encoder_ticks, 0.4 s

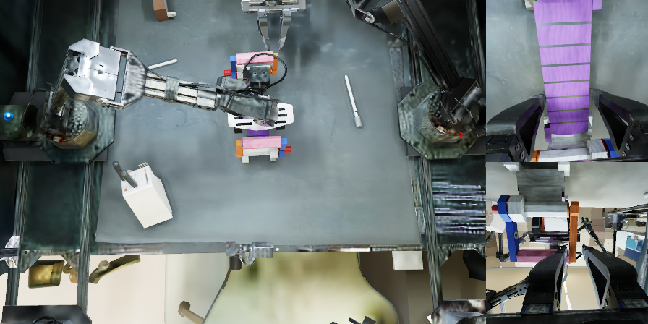R joints -42 54 -39 55 121 54, 164 -46 124, -94 -3 -35, 4 -100 -4, 21. L joints -4 31 -8 11 67 -103, -6 -5 34, 17 0 -99, 5 -100 1, 62. Camera -291 28 1039, 18 1 -98, -1 -100 -1
1575,2662,1602,2669,3423,2662,21,1997,2400,1961,2172,2805,880,62

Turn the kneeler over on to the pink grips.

1575,2662,1602,2669,3423,2662,21,1999,2399,1967,2174,2803,884,58
